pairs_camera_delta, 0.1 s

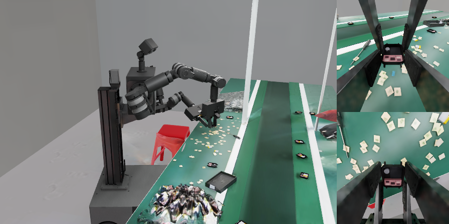R 281 85 1921, 0 94 35, -78 22 -58, 37. L 260 77 1948, 56 65 -52, -78 22 -58, 37. Base. Head -21 47. Camera 824, 0 -94 -34

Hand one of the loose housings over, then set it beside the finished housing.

R: grip=+13 | L: position x=+0 y=+0 z=+0 rotation rx=+0.0 ry=+0.1 rz=+0.0 grip=-11 | base forward=+0 left=+0 turn_left=+0.0 | head pan=+0.1 tilt=-0.1
